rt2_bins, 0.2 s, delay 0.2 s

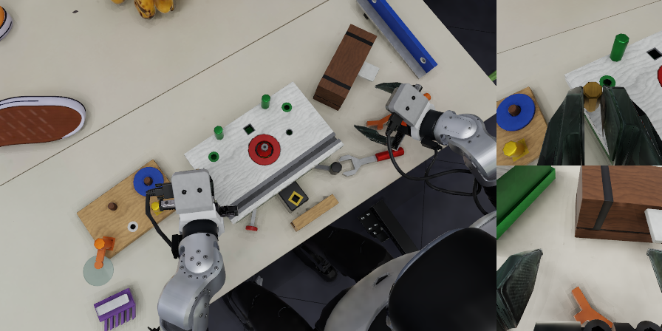R 263 -235 55, 80 26 -54, 41 -90 16, 82. L 328 100 133, 75 -43 -51, -49 -87 1, 12. Camera 164 128 771, 20 -15 -97, -59 -81 1

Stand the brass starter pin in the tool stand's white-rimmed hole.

0 128 128 128 128 128 128 0 129 140 123 129 127 134 255
